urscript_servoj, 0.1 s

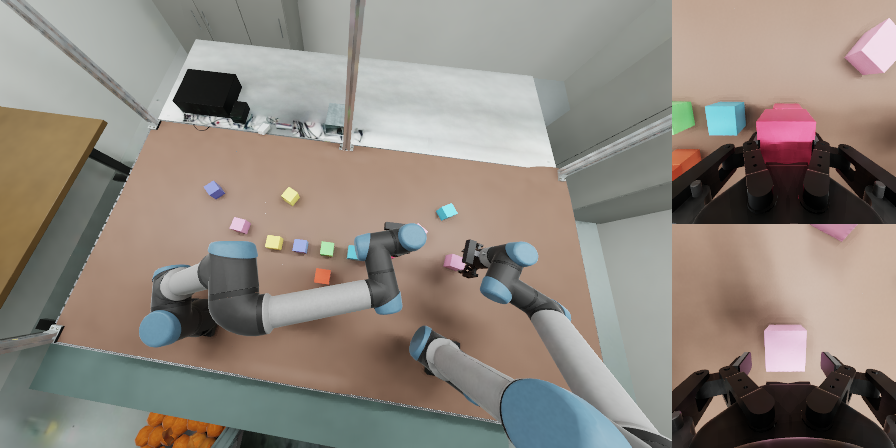R joints -206 -88 134 -135 -90 -104, 406 -580 90, 0 0 -100, 98 -21 0, 85. L joints -252 -34 39 -95 -90 -73, 391 -228 152, 0 0 -100, 3 -100 0, 50. Camera 250 -34 959, 27 4 -96, 15 -99 0
servoj([-3.6008, -1.5420, 2.3359, -2.3644, -1.5725, -1.8102]) # right
rq_move(0) # right
servoj([-4.3951, -0.6005, 0.6838, -1.6565, -1.5745, -1.2785]) # left
rq_move(105) # left

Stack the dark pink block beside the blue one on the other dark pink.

servoj([-4.4057, -0.5974, 0.6851, -1.6574, -1.5753, -1.2795]) # left
rq_move(226) # left
